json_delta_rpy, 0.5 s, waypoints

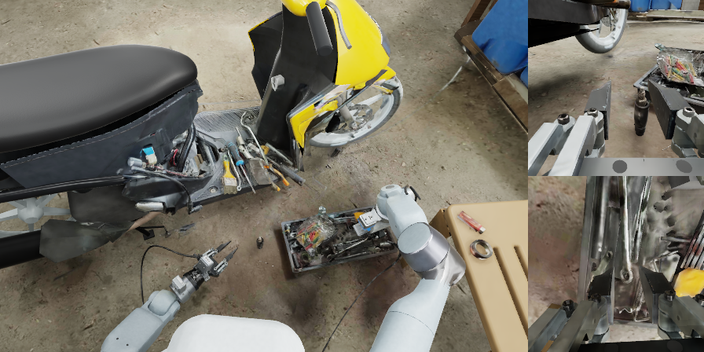R 558 -385 130, 0 0 -100, 87 49 0, 24. L 455 102 169, 76 -64 -9, -64 -77 -1, 34. Camera 50 -22 1434, 48 3 -88, 10 -100 2

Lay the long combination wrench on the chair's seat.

{"right": {"position": {"x": 3.3, "y": -3.6, "z": -47.8}, "rotation": {"roll": -0.2, "pitch": -0.4, "yaw": 0.4}}, "left": {"position": {"x": 0.1, "y": 0.1, "z": 0.1}, "rotation": {"roll": 0.0, "pitch": 0.1, "yaw": 0.0}, "grip": 0.34}}
